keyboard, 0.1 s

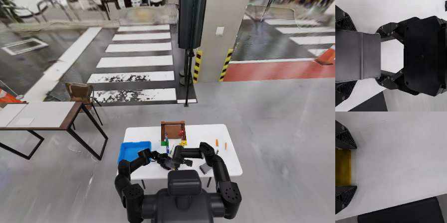R 55 1367 452, 1 100 1, -24 1 -97, 66. L -6 1354 467, 69 71 -16, -24 1 -97, 72. Camera 1376, -2 76 65, 100 3 0

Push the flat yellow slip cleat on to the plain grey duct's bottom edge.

R> a2 x40 L> x41
